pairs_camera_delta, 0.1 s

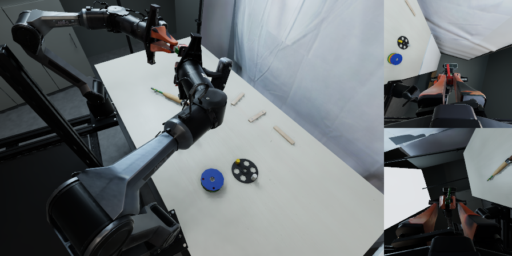R -27 -189 504, -28 -70 66, -22 71 66, 42. L -58 -236 542, 81 51 -28, 22 -71 -67, 13. Camera 688, 1 -61 -79

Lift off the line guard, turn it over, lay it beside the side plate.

R: position x=-2 y=-7 z=+5 rotation rx=+0.4 ry=+0.0 rz=+0.6 grip=-1 | L: grip=-13
